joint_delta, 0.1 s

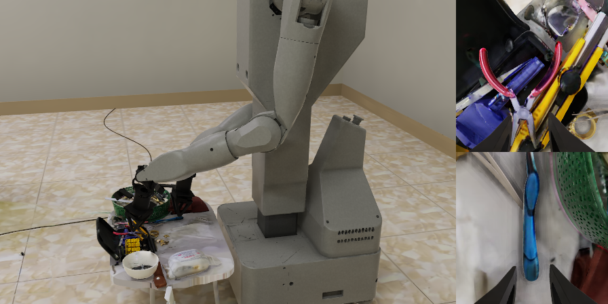R joints 15 -3 14 80 -9 -51 -9, 351 -120 34, 22 4 -98, 14 -99 -1, 30. L joints 11 3 -30 -57 -14 45 21, 515 6 56, 22 -20 -95, -66 -75 1, 33. Torso joints -485. Base. Camera 555 1694 937, -20 -92 -34, -98 21 0

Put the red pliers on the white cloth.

R483496512478481506490499 L507493501522501485495499 B500500500
